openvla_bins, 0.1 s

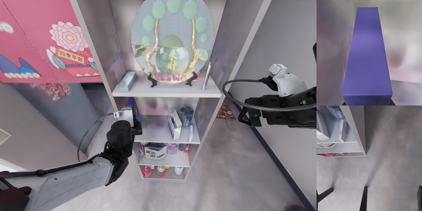R 288 37 312, 5 32 95, 100 3 -6, 98. L -125 55 528, -5 -53 84, 99 -10 -1, 18. Camera 630, -3 -74 -67

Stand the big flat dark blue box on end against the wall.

128 128 128 128 128 128 255 120 132 135 122 125 127 0
